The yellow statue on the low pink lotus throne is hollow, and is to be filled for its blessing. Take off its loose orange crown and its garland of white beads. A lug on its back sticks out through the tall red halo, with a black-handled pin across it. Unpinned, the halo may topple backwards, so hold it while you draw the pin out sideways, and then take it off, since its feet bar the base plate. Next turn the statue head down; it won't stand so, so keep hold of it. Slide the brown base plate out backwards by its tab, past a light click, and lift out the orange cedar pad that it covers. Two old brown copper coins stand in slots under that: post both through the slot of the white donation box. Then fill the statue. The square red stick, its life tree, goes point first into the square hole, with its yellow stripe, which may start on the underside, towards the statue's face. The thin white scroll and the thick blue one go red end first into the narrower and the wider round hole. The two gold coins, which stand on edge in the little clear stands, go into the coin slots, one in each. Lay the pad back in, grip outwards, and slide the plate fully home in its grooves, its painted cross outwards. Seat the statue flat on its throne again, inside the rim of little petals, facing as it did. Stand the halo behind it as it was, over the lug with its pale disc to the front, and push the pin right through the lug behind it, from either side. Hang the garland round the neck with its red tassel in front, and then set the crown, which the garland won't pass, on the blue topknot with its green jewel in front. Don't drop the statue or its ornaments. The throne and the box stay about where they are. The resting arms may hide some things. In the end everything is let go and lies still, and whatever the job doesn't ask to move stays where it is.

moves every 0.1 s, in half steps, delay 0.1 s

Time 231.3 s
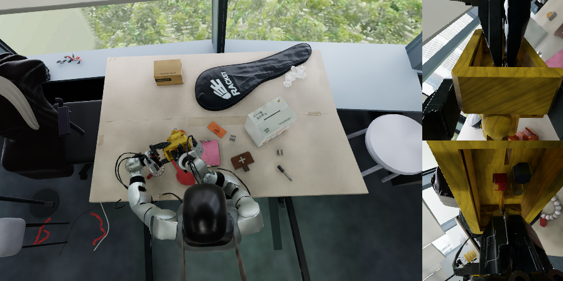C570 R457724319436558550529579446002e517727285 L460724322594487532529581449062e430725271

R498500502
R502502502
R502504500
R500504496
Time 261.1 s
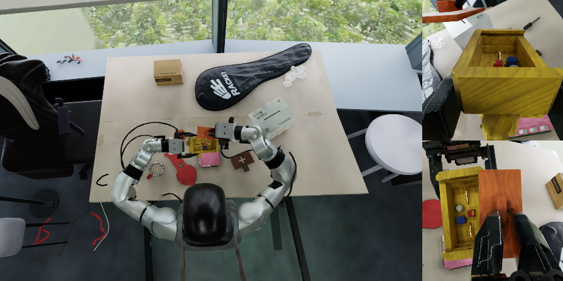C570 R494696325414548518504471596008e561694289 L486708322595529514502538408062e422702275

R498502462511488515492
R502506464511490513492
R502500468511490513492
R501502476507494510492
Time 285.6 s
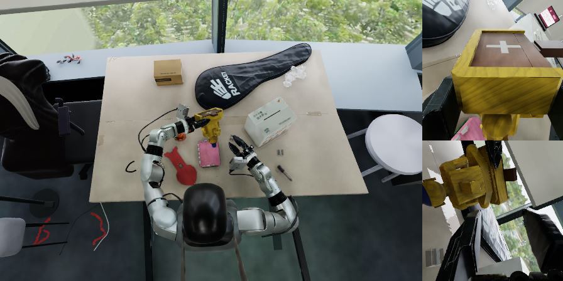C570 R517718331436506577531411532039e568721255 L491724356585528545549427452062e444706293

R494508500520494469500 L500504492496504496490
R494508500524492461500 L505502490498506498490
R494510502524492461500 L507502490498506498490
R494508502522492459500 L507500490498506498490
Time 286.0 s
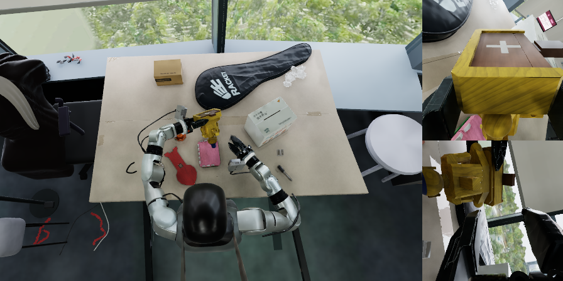C570 R516719331434509575511403521039e570719256 L491724356585527545548426452062e444706293

R494510502522492459500 L504498494
R494510500522494459500 L502498496
R494510500522494459500
R494508500524494459500
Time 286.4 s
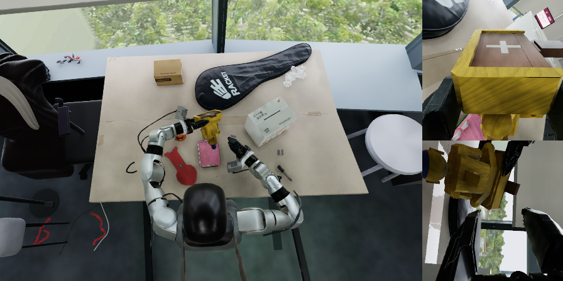C570 R514720331433516573484402506039e571716259 L491725355586527543547426452062e445706294

R492508500522492457500
R494508500522492457500
R494508502522492457500
R494510502522494459500
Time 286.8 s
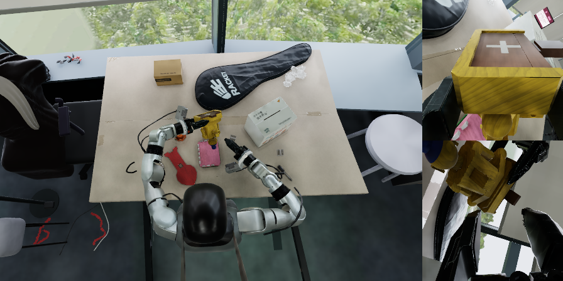C570 R512721331434522572460409492039e572713261 L491724355586527543547426452062e445706294

R494508502522494459500
R494508500522494459500
R494508500522494457500
R494508502522494457500
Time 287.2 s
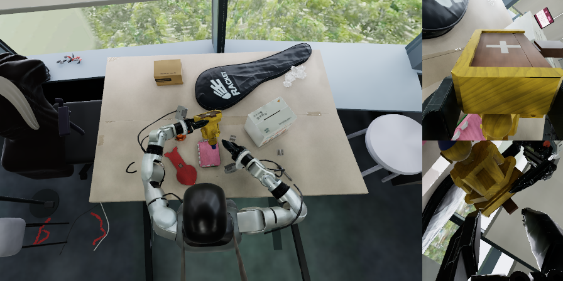C570 R511722331436527572443421480039e572711263 L491724355586527543547426452062e445706294

R496508502522494457500
R496510502522496457500
R496510502522496457500
R496508502522496457500
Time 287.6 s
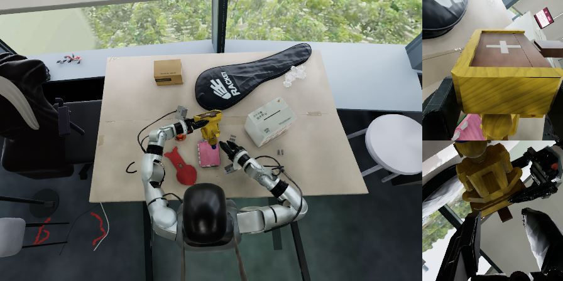C570 R509723331441533573427440468039e572710266 L491724355586526543547426452062e445706294

R496510502522496457500
R496508502522498457500
R498508502524498457500
R500506502516498473500
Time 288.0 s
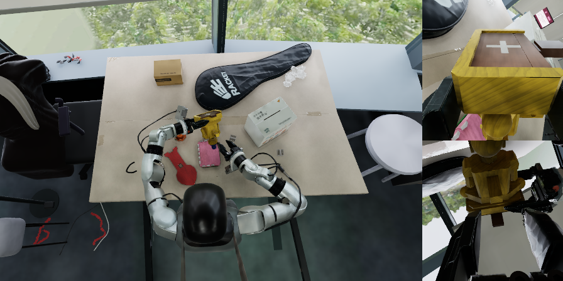C570 R508724331448537577415467458039e572709269 L491724355586526543547426452062e445706294

R502506502507500486500
R504502504
R504498504
R504498504
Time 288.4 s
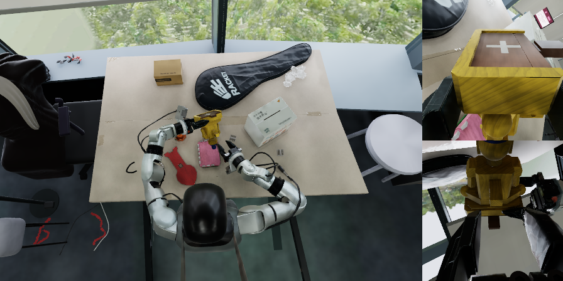C570 R508725330449538577414471457039e571708270 L491724355586526543547426452062e445706294

R504498504
R504498504
R502498504
R502498504
R502498504
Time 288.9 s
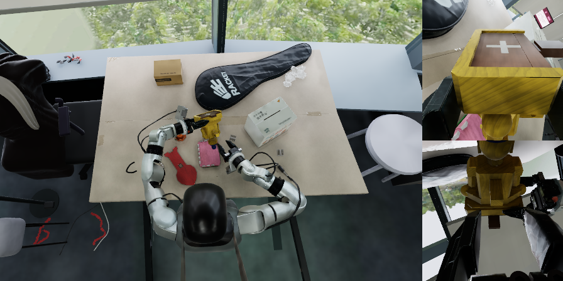C570 R508724331449538577414471457039e571709270 L491724355586526543547426452062e445706294

hold
hold
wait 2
R489508515
R480514529
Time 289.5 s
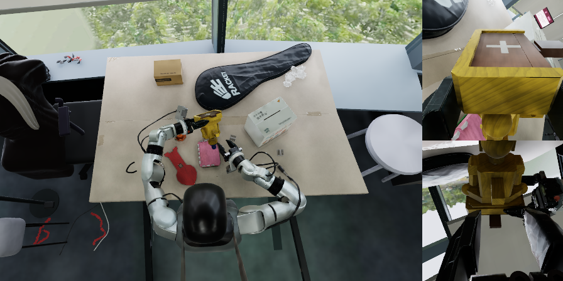C570 R508724332449537578414471457039e570710271 L491724355586526543547426452062e445706294

R476522537
R482528533
R488524527
R491520522
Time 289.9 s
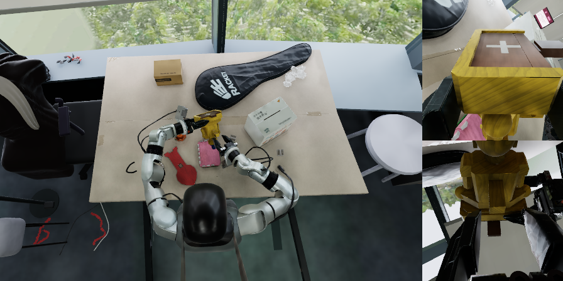C570 R504726338449537578414471458039e566713276 L491724355586526543547426452062e445706294

R489516515498498500500
R489512513
R489508513
R491506512
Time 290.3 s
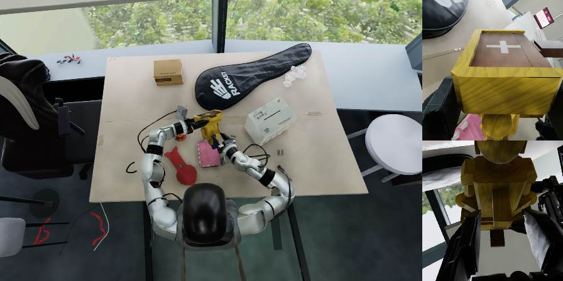C570 R502728341449537577414470458039e564715278 L491724355586526543547426452062e445706294

R489506509
R489508509
R492504506
R496504502
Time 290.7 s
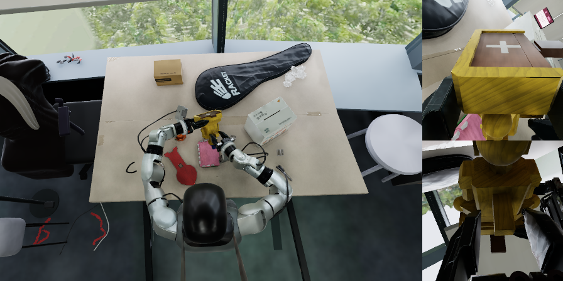C570 R501730343449538577414470458039e563715280 L491724355586526543547426452062e445706294

hold
hold
R496498498502498500461
R496498498502498500461
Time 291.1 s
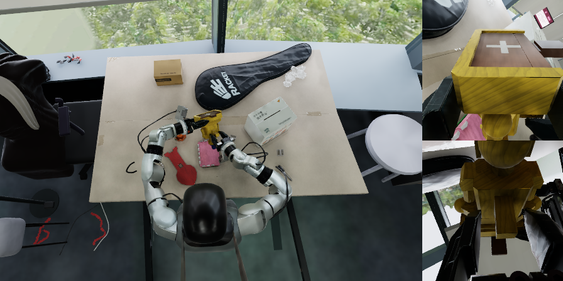C570 R501730343449538577414471458025e562715280 L491724355586526543547426452062e445706294

R496498500500500500475
R498498500500500500484
R498498500500500500484
R500498500500500500484
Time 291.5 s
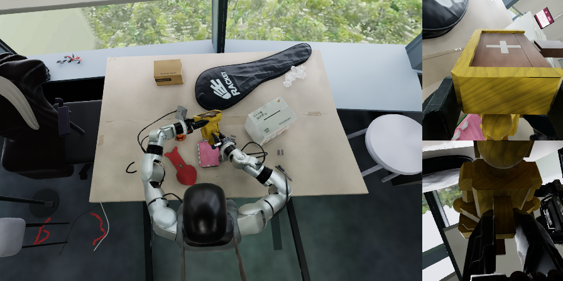C570 R501730343449538577414471457016e562715280 L491724355586527543547426452062e445706294

hold
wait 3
L500500498500500500519
L500500498500500500519
L500502500500500500516
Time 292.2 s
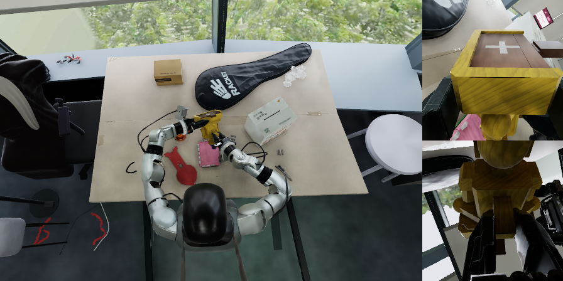C570 R501730343449539577414472457016e562715280 L492723355587525543545426451078e444706294

R500496502 L496512500
R500494502 L496512500
R500494502 L498512500
R500496502 L498512498
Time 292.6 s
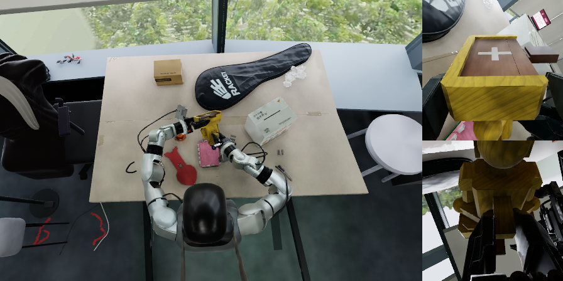C570 R501730343449539577414472457016e562715280 L492723355587525544546426451080e444706293

R500496502 L475504487
R500496502 L451492475
L440478467
L442470465
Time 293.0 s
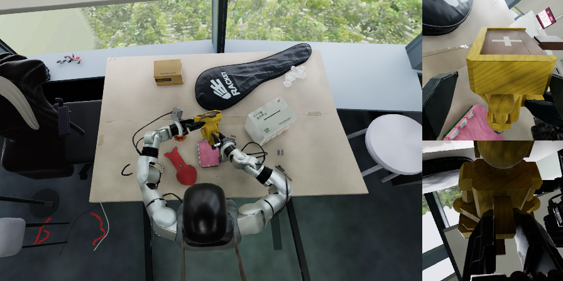C570 R501730343449539577414472457016e562715280 L484723352585528544548426453080e439706291

R500494494485504509490 L461456476512506507500
R503488486471506514490 L472442490523508515500
R503484480461508518490 L474444493531512522500
R499482478459508518490 L458458490533512526500
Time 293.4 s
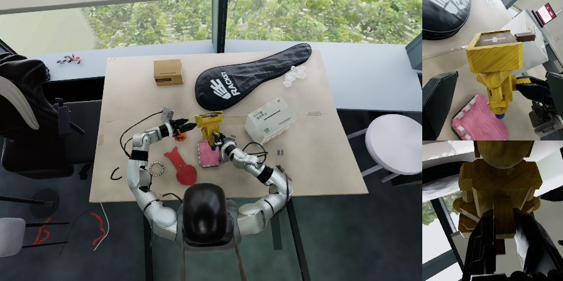C570 R502729342450545574415461465016e563714281 L477714349585529543551435443080e432702287

R495484478457508520490 L447472481533514526500
R495486480457506518490 L439478475535516524500
R495488482455506518490 L438488467535518522474
R497490482455508518490 L434492462537518520474
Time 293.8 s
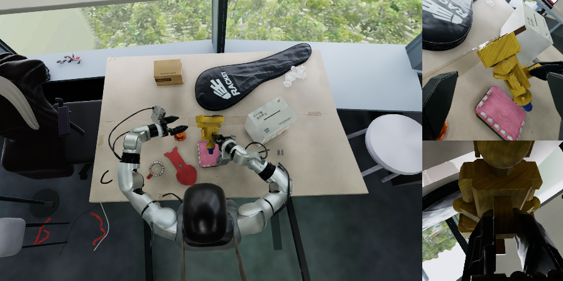C570 R501726339448556564418445482016e562711283 L467710345585532542552456427069e427698282

R495492482455508518490 L436498458537520518485
R493490482455510520490 L438498455539522516500
R491488483457510520490 L444500453539522514500
R491488483457510520490 L449500451539522512500
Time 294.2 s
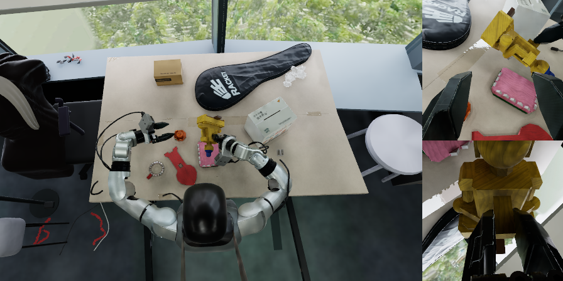C570 R501724336446566553424435504016e561709286 L456711337587533538546477414054e421698275

R491488485457508518490 L455496451542520510500
R489488487457508518490 L461496452544520508500
R489490487457508518490 L476494469530514506500
R489492487457510518490 L489486489518506501500
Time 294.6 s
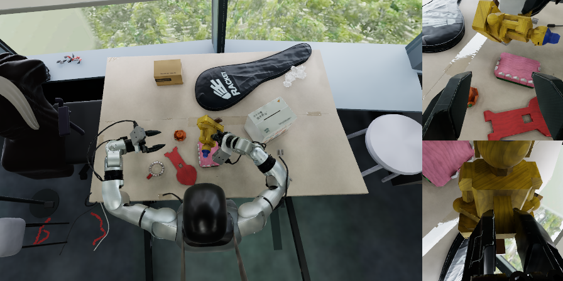C570 R499722334443572539432431527016e559708288 L450713328590530533535498406054e418699269

R491492487457510518490 L492486500508500498500
R491490487457510520490 L492492502
R491490489459510520490 L492492502
R491490489459510518490 L492494502
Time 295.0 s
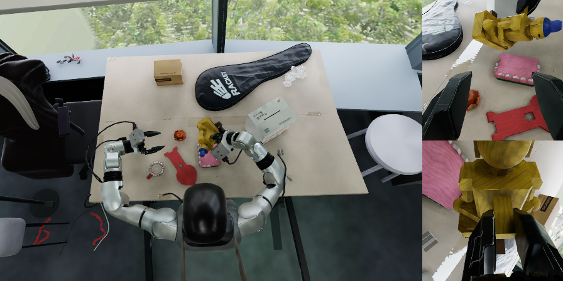C570 R499722332438574525443435550016e557707290 L450711328590529532534500406054e418699268

R491492489461510518490e498484508 L492496502
R493492490461510518490e502482504 L494498502
R493498490459510518490
R491500487459510520490
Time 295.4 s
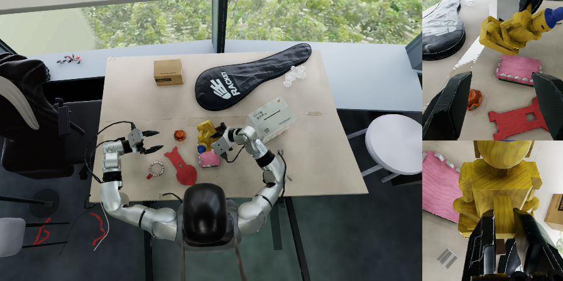C570 R498721331432572514455445570016e556706291 L449711328590528534535501406054e418699268

R495500490459510518490
R495498490461510520490
R497500490461512520490e506494498
R499500490461512520490e508492496
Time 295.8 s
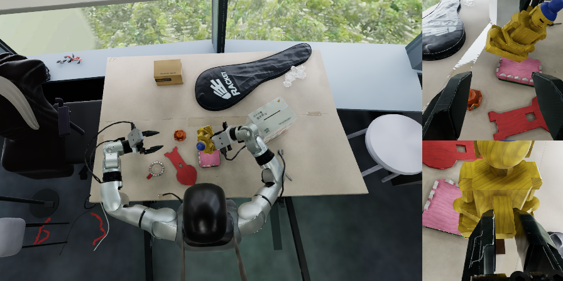C570 R497721330426567503467460586016e556706291 L449711328590528534535501406054e418699268

R501506490461512518490
R499506490461512520490
R503506490463514522490
R505506488463514522490
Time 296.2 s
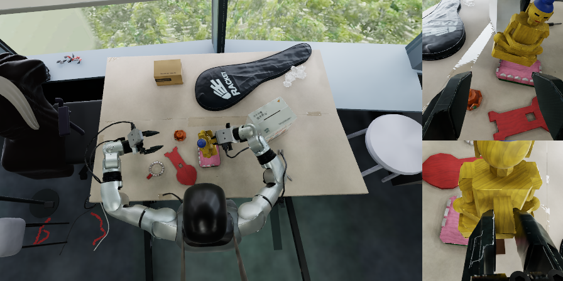C570 R499723328420560495480481596016e557707290 L449711328590528534535501406054e418699268

R507508490463514522490
R507510490463512522490
R502514492477506517490
R498514494489500511490e506502492
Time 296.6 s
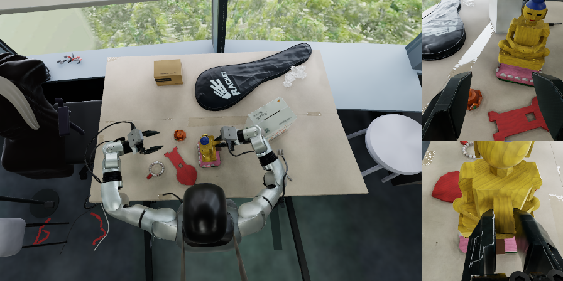C570 R500726327414550492492501600016e558709289 L449711328590528534535501406054e418699268

R496512496500498508490e506498496
R496514494502496506490
R492510494502494506490
R496512496502494504490
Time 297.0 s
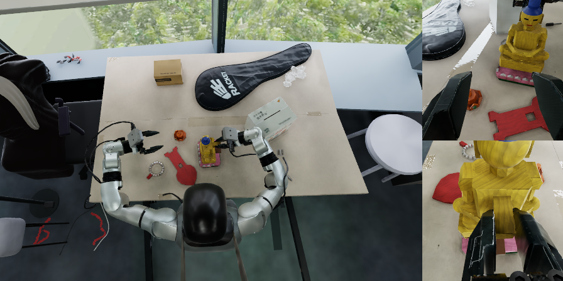C570 R500729327413548492493503600016e558710288 L449711328590528534535501406054e418699268

R496512496502494504490
R496510494504494504490
R496504494504496502490
R494500494504494502490
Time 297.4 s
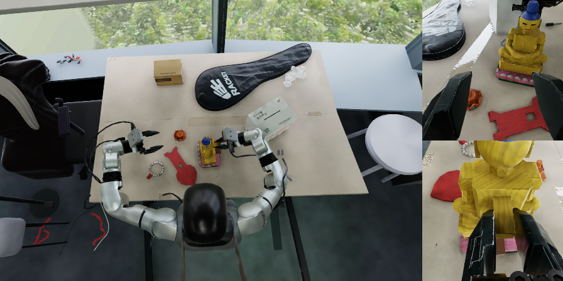C570 R501731327413548493493503600016e558711287 L449711328590528534535501406054e418699268

R494496494504494502490
R496498494502494502490
R494496494502494504490
R496496494502494504490
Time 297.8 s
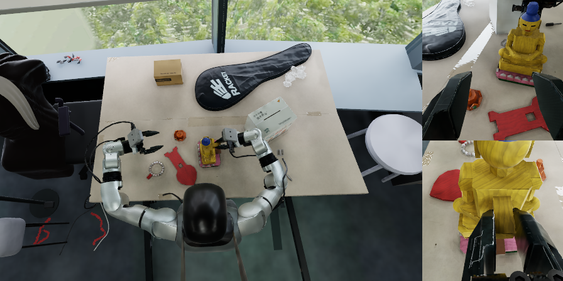C570 R500732327413548492492503600016e558711287 L449711328590528534535501406054e418699268

R496494496502496504490
R496496496
hold
hold
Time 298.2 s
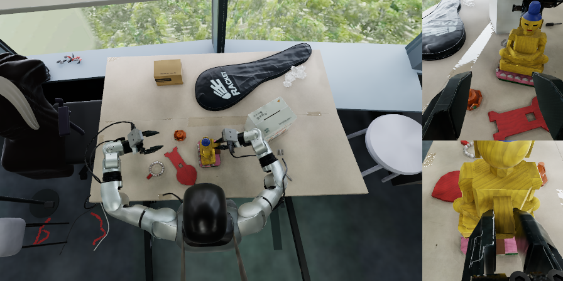C570 R500731327412547491491502600016e558711287 L449711328590528534535501406054e418699268

hold
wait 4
R500504504502500500490
R502506506504500500490
R502506506
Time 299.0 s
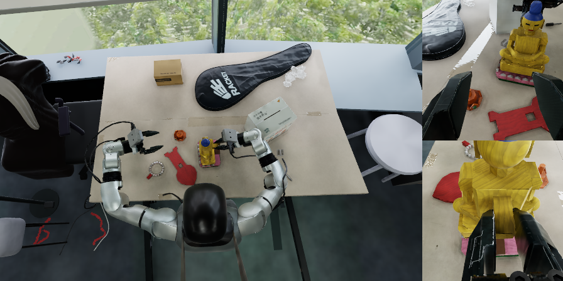C570 R500731327412546491490501600016e558711287 L449711328590528534535501406054e418699268

R504506504
R502508502
R502512502
R500514502
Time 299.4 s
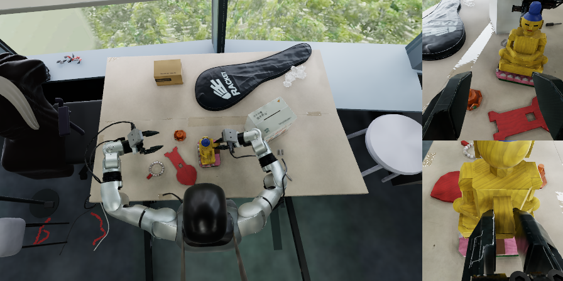C570 R500732327412546491490500600016e558712287 L449711328590528534535501406054e418699268

R500514502
R500514502
R500514504
R500510504
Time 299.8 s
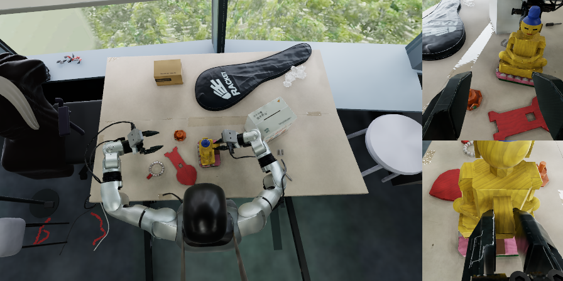C570 R500734327412546491490500600016e558713287 L449711328590528534535501406054e418699268

R502506504
R502504502
R502504502
hold
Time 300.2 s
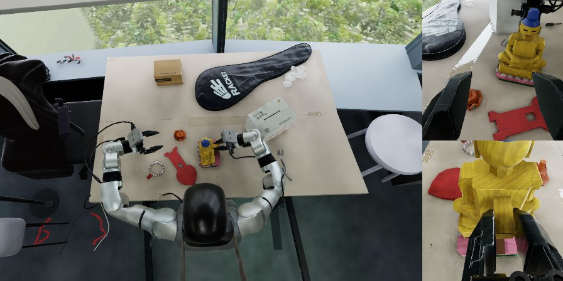C570 R500734327412546491490500600016e557713287 L449711328590528534535501406054e418699268

hold
hold
R500502502500502498520
R500502502500502498520
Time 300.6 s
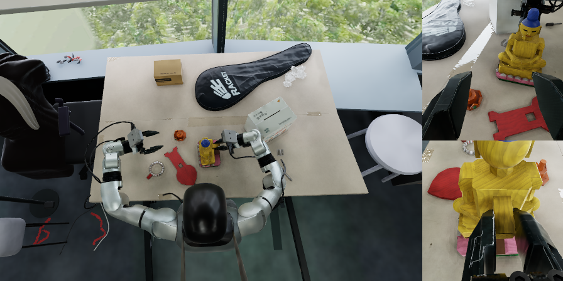C570 R500734327412546492491500600019e557713287 L449711328590528534535501406054e418699268

R500502500500500498517
hold
hold
hold
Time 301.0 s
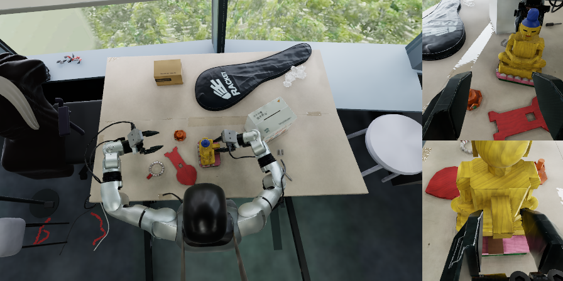C570 R500734327412547492491500600035e558712287 L449711328590528534535501406054e418699268

hold
R524486501
R548472503
R564460507
R566456508
R552472497512492501534
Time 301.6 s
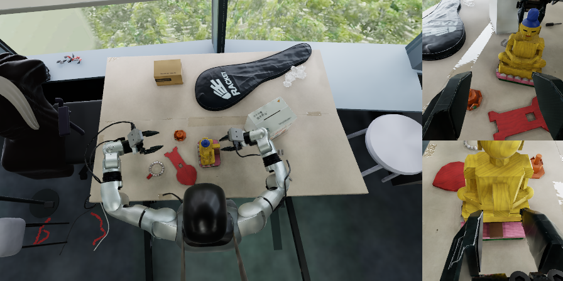C570 R509730328413548491490500600035e560710286 L449711328590528534535501406054e418699268

R539488488524484497534
R529498482534478494522
R525502479537478490505e523482481
R519500477537476488500e525476481
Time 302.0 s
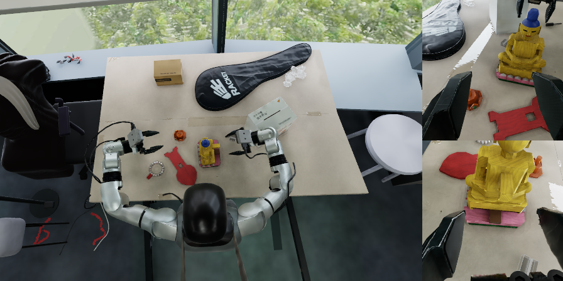C570 R516728325417555491477482596069e564707284 L449711328590528534535501406054e418699268

R512500473535476490500
R500498472534474492500
R501498474535476490500
R499498476537476488500
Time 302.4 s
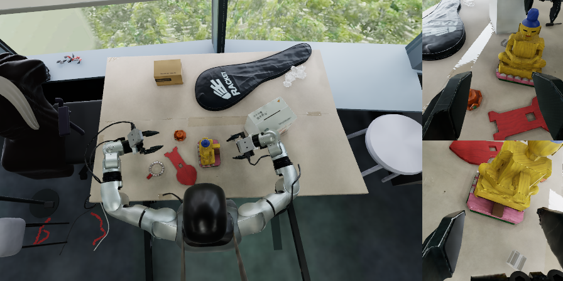C570 R516728321421561489463467587069e567704281 L449711328590528534535501406054e418699268

R497496478537478488500
R491496475537478486500e515472485
R489496477535478486500e515470485
R483498475533478486500
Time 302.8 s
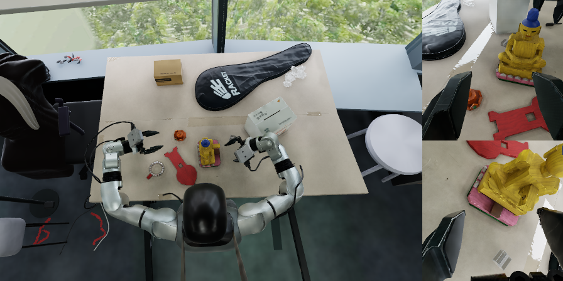C570 R515727316429570494446452569069e569701279 L449711328590528534535501406054e418699268

R477500475533476488500
R475500477533478486500
R475498479535478484500
R471498480535478484500
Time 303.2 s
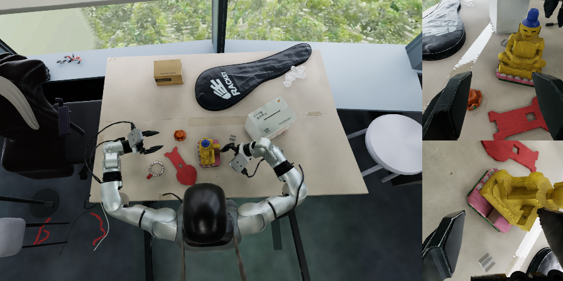C570 R511727312435576498434446552069e570699278 L449711328590528534535501406054e418699268

R469498482535480484500
R465502484533480484500
R463504484533480484500
R461508486531480482500
